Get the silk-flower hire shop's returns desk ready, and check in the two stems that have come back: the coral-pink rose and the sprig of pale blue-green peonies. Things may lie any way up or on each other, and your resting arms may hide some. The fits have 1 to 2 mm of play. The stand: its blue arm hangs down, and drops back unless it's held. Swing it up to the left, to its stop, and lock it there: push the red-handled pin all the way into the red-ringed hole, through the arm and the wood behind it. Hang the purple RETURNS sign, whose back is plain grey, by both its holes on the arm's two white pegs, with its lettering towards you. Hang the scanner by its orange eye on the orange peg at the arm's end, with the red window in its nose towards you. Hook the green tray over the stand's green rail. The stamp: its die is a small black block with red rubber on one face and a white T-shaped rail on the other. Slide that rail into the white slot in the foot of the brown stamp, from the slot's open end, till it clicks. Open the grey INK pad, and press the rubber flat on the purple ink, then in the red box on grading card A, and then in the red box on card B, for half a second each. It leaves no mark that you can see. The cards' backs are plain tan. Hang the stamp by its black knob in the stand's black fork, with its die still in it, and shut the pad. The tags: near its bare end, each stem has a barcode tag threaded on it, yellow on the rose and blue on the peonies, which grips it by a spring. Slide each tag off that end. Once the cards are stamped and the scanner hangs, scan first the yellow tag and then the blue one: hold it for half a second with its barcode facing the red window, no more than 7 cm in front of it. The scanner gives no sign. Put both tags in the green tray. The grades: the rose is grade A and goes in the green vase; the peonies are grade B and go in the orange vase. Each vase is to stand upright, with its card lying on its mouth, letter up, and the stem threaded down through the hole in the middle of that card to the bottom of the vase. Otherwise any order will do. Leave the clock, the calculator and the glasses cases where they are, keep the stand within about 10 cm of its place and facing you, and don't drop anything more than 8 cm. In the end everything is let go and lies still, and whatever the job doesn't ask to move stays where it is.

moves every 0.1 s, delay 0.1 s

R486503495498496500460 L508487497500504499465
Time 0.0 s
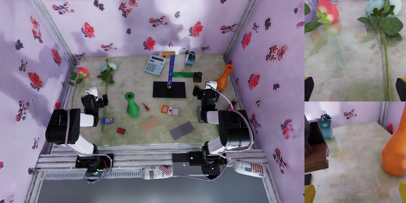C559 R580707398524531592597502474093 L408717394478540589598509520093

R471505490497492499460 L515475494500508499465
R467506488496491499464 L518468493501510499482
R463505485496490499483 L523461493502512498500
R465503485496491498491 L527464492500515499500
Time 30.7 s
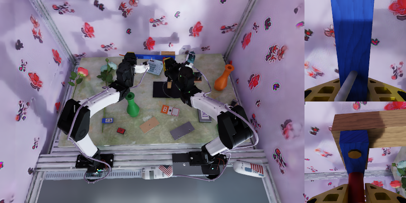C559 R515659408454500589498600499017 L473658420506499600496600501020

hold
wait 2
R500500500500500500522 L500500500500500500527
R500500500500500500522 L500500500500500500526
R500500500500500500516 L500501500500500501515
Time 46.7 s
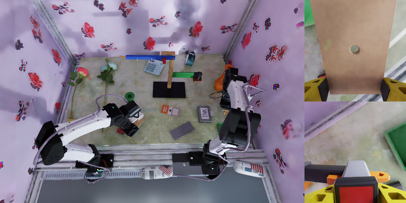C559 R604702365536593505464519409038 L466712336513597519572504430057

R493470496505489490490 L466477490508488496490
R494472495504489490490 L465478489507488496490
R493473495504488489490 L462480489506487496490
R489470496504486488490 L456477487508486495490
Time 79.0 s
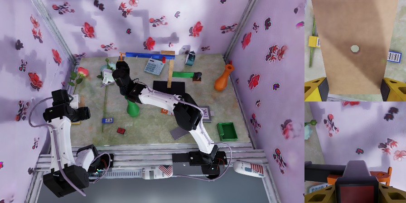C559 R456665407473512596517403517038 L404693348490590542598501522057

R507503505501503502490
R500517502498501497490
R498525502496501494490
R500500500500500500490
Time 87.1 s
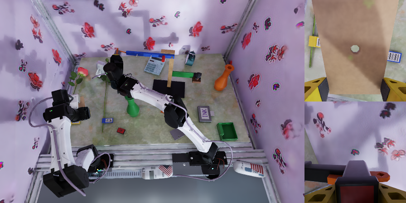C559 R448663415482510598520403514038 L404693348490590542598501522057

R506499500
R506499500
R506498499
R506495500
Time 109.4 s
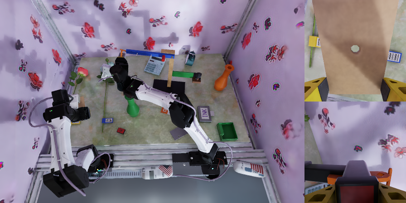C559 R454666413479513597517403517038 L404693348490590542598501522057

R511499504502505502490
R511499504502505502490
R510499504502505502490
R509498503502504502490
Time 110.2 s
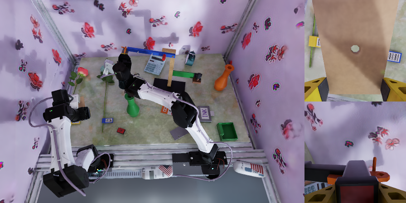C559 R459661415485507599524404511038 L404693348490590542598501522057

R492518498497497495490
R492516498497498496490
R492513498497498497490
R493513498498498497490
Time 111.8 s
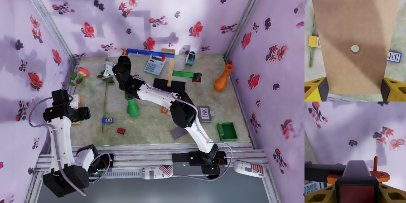C559 R459665415485509598521403512038 L404693348490590542598501522057

R498502500
R496501500
R494501500
R491501500
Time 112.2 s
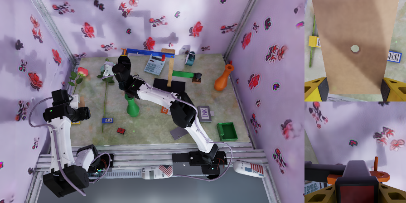C559 R458665415484510598521403513038 L404693348490590542598501522057

R490500500
R490499499499499500490
R490499499
R491499498
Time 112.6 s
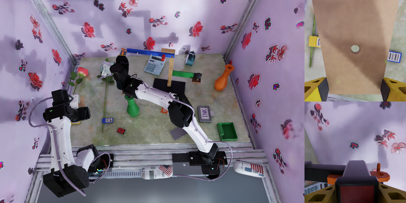C559 R455665416484510598520403513038 L404693348490590542598501522057

R490499498
R490500497
R489499497
R490499497
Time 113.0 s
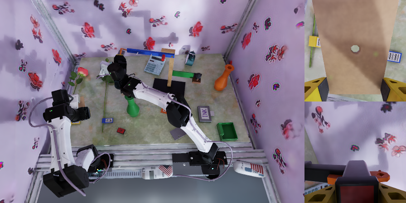C559 R452665417483511598519403514038 L404693348490590542598501522057

R491498497500501500490
R495498496
R498498496
R501499496
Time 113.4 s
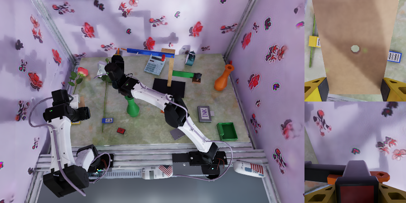C559 R449665416482511598518403514038 L404693348490590542598501522057

R502498497
R502497497
R502497497
R501497497
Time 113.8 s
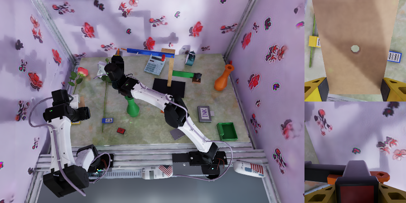C559 R450665416483511598518403514038 L404693348490590542598501522057

R501497498
R501497499
R501498500
R501498500
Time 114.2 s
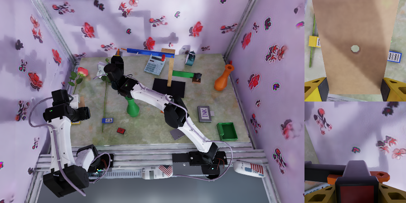C559 R450665416484511598518403514038 L404693348490590542598501522057

R501498500
R500498500
R500498500
R500498500
R501498500
hold
R500498500
R500498500
R501498500
hold
R500498500
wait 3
R500498502
R500497504
R500496506500501501490
R500495508
R500498510500502501490
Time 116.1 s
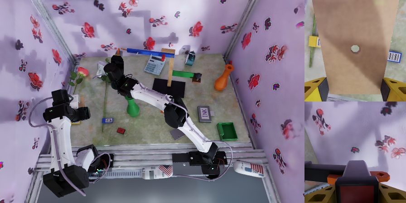C559 R450661416484509598522403512038 L404693348490590542598501522057

R499509511498502498490
R498519512497502496490
R499522514496503494490
R502520514496503495490
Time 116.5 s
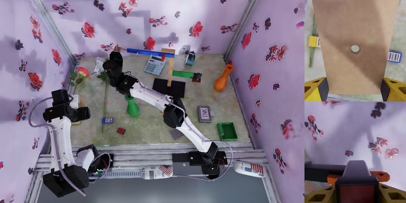C559 R448659417484507598525404511038 L404693348490590542598501522057

R503516514497503495490
R505517511497503495490
R504517509497503495490
R503519507496502495490
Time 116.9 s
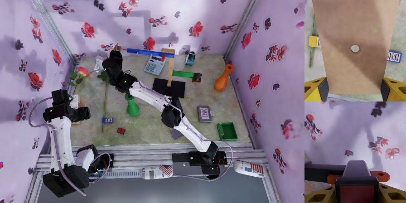C559 R448658419485507599525404510038 L404693348490590542598501522057

R502518506497502495490
R502518506497502495490
R502518506497501495490
R501516506497501496490
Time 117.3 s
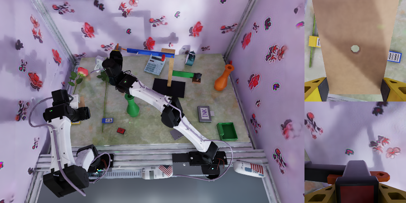C559 R449660419486508599524404511038 L404693348490590542598501522057

R502511505498501497490
R501506503
hold
R499497499
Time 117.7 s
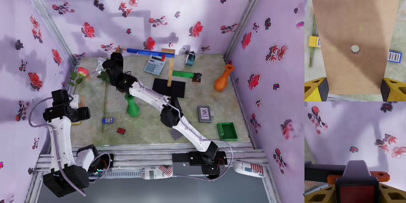C559 R449664421488511599520403513038 L404693348490590542598501522057

R499497498
R500497499
R499497499
R499497499
R500497499
R500498499
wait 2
R501499500
R503500500
R504500501
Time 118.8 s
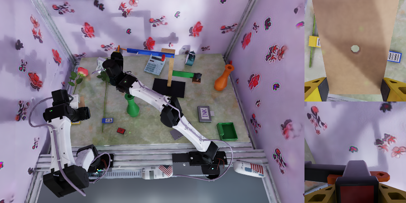C559 R449664421488511599521403513038 L404693348490590542598501522057

R505497500
R506483499502500503490
R506476499503500504490
R506472498504500505490
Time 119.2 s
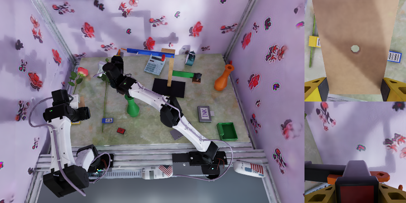C559 R449671421488514598516403516038 L404693348490590542598501522057

R506472498504500505490
R506472498503500505490
R507474498503500504490
R507476498503500503490
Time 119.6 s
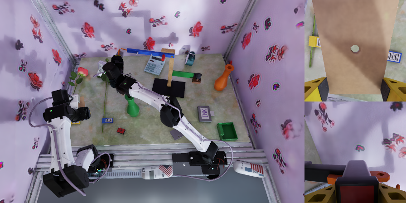C559 R449668421488513598518403515038 L404693348490590542598501522057

R506483499502500502490
R504493500
R501506501
R499514501498500497490
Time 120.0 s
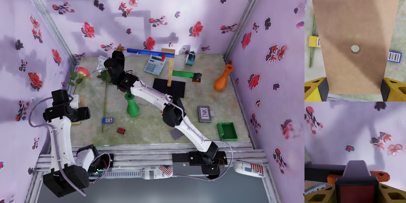C559 R452660420488509599523403511038 L404693348490590542598501522057

R499515501498500497490
R500512500
R501512500
R502508500
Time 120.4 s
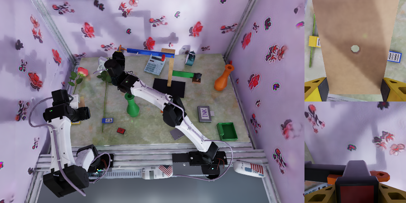C559 R451663420488510599522403512038 L404693348490590542598501522057

R503507499
R503507500
R503508500
R503507501
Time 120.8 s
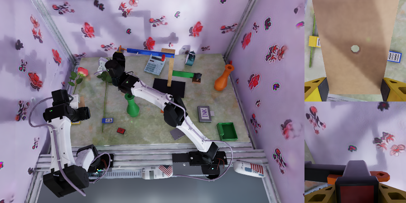C559 R451663420487509599523403512038 L404693348490590542598501522057

R503508501499501497490
R503508501499501497490
R504507501499502497490
R503507502499502497490
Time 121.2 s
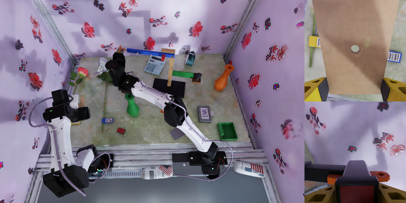C559 R451663420486509599523403512038 L404693348490590542598501522057

R503507502499502497490
R503507502499502497490
R503507502499502497490
R503507501499502497490
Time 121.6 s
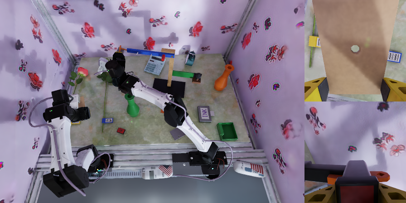C559 R451663420486509599522403512038 L404693348490590542598501522057

R503506502499502498490
R503506501
R503506501
R502505501
R501505501
R499503501499501499490
R497501501
R496499501500500500490
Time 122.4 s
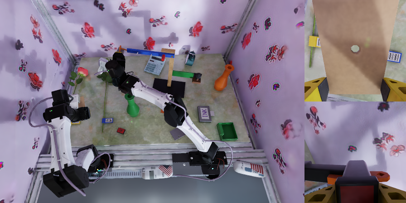C559 R452663420486510599521403513038 L404693348490590542598501522057

R494499501
R493504503
R492506504500501500490
R492509505
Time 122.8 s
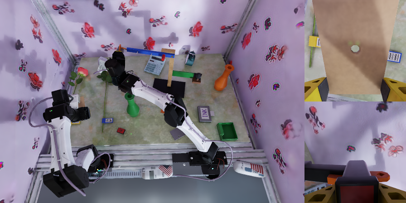C559 R452660419487509599521403512038 L404693348490590542598501522057

R491513505
R491516503
R491516503
R491514503
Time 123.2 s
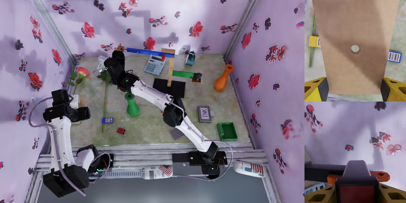C559 R452660420488510599521403512038 L404693348490590542598501522057

R491514503
R491512502
R491508501
R492503500
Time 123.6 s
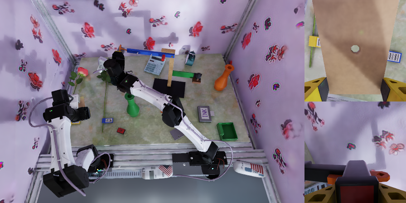C559 R452663421490510599520403512038 L404693348490590542598501522057

R493500499500497501490
R494498498500497501490
R494498498500497501490
R494500498
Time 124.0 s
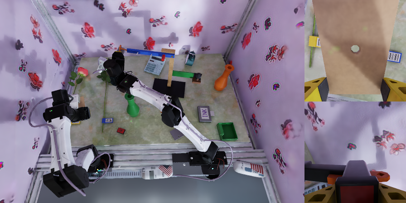C559 R451663421490510599521403511038 L404693348490590542598501522057

R494501498
R494502498
R495502498
R497502499
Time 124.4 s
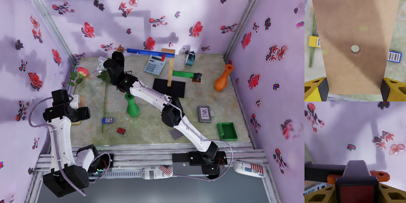C559 R451663421489509599521403512038 L404693348490590542598501522057

R499501499
R499501500
R500501500
hold
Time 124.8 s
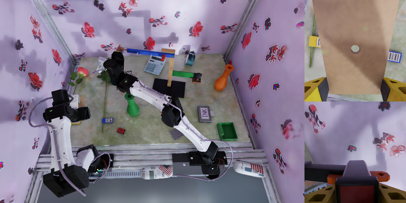C559 R450663421488510599521403512038 L404693348490590542598501522057

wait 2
L502494505501500498490
L503488511502500496490
L506472524505501491490
L510458536507502486490
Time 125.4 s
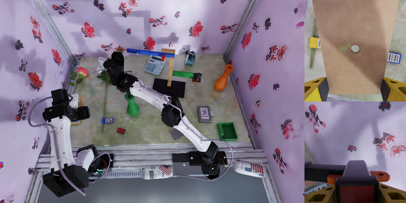C559 R450663421488510599521403512038 L404690350490590543598500521057

L513450545508503481490
L517450547508503477490
L518453549508504474490
L520454550508505472490
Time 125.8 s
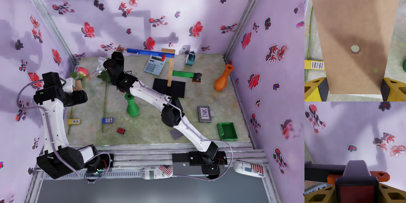C559 R450663421488510599521403512038 L405674367506586551597483518057

L520456552508507470490
L520457553507507469490
L520456553508508469490
L521455552508508468490
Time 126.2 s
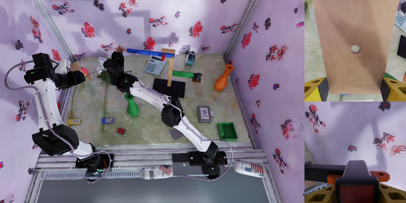C559 R450663421488510599521403512038 L407661387528576558591459511057

L520462546507508470490
L519470540505508471490
L517478531503507475490
L514496528503507476490
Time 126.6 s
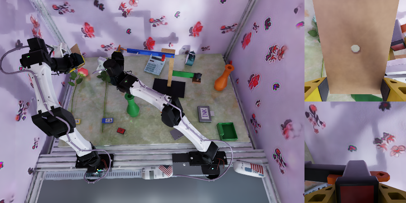C559 R450663421488510599521403512038 L409652403547563562579439501057

L511511527503507477490
L509515525504507481490
L504521526505506484490
L502522524506505487490
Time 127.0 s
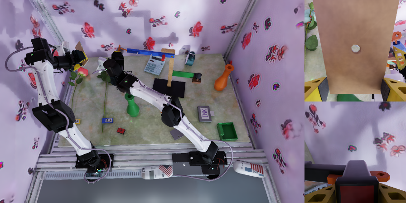C559 R450663421488510599521403512038 L412657409559554560568427499057

L502520520506505488490
L501517519506505490490
L501513517506505491490
L501510513505504492490
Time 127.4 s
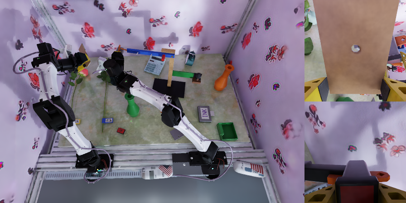C559 R450663421488510599521403512038 L412664413564548560563422495057

L501510510504504493490
L501509509503504493490
L501510509503503493490
L501512508502503493490
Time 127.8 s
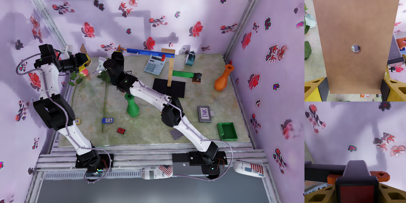C559 R450663421488510599521403512038 L412666415566545560561421493057

L501512507502503493490
L501509507502503494490
L501507506502503495490
L501505504501503495490
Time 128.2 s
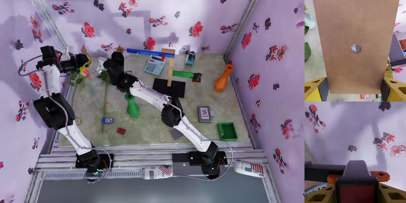C559 R450663421488510599521403512038 L412668416567543561559420492057

L501505503501503495490
L501505503501503495490
L501505503501503495490
L501505502500502496490
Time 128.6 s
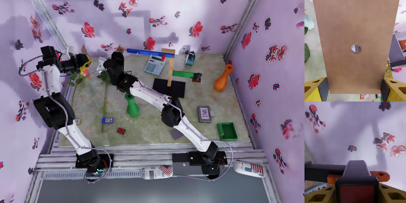C559 R450663421488510599521403512038 L412668417568541560558419490057

L501503501500502497490
hold
hold
hold
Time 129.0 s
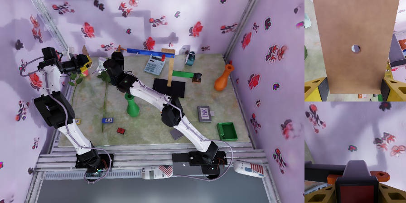C559 R450663421488510599521403512038 L412669417571539559555417490057

hold
hold
R500501499
R501502498499501499490
R501501498
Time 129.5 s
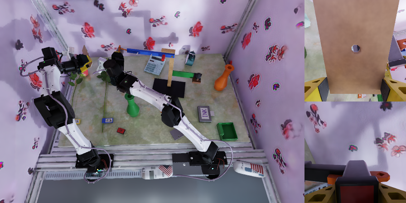C559 R450665421488511599519403513038 L412669417571539559555417490057

R502496498500502500490
R503495498
R503494498
R503493498
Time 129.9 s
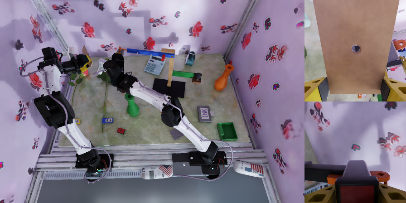C559 R450666421489512599518403514038 L412669417571539559555417490057

R503493498
R503493498
R503494498
R503493498
R502493498
R502494498
R501494498
